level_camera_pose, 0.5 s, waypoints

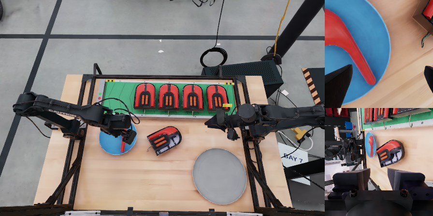R 205 831 293, -86 50 2, 50 86 -1, 36. L -181 920 260, 31 95 -9, 84 -31 -45, 79. Camera 1034, 0 91 41, 100 0 0
R551708323414550502550586499036 L455730315531595491584469455079

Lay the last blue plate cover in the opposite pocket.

L450733314493600499600507497080
